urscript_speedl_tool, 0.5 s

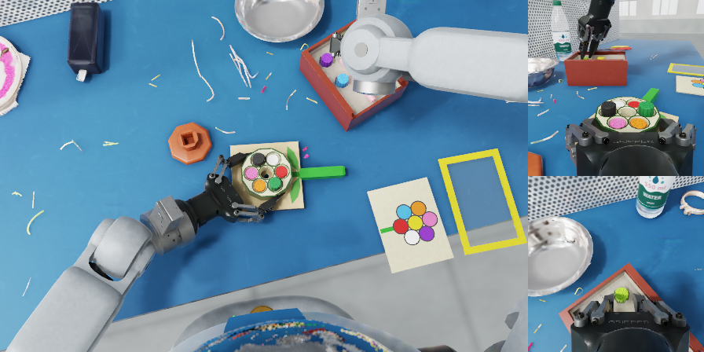R 161 959 516, 4 87 49, 100 -1 -7, 28. L 10 1000 283, 79 33 52, 55 0 -83, 90. Camera 1021, 0 96 27, 100 0 0

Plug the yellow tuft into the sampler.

speedl(in_tool([-0.009, 0.032, -0.067, -0.23, -0.01, 0.41]), a=5) # right
rq_move(187) # right
speedl(in_tool([0.000, 0.000, 0.000, 0.00, 0.00, 0.00]), a=5) # left
rq_move(131) # left
